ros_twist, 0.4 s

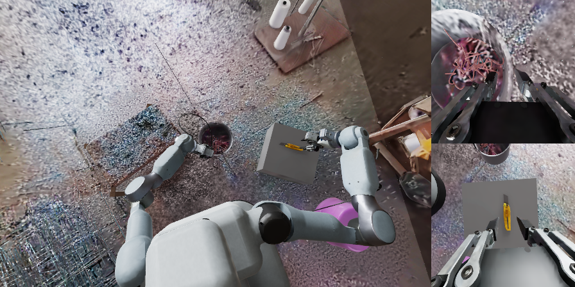R 207 -608 311, 21 27 -94, 79 -61 0, 42. L 361 -140 51, -23 -42 -88, -78 62 -9, 37. Camera 158 -92 1418, 19 -7 -98, -35 -94 0

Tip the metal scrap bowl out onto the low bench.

right_twist: {linear: {x: 0.000, y: 0.000, z: 0.000}, angular: {x: 0.00, y: 0.00, z: 0.00}}
right_gripper: {position: 0.042}
left_twist: {linear: {x: 0.001, y: -0.001, z: 0.000}, angular: {x: 0.00, y: 0.00, z: 0.00}}
left_gripper: {position: 0.000}
